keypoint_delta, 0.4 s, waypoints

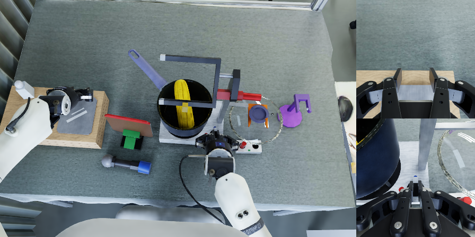R 120 921 296, 6 74 67, 100 0 -9, 11. L -321 884 436, 4 79 61, 100 0 -6, 49. Camera 988, 0 93 36, 100 0 0

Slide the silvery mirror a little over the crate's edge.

R500500500506500499497500500 L500518500504500499496500501
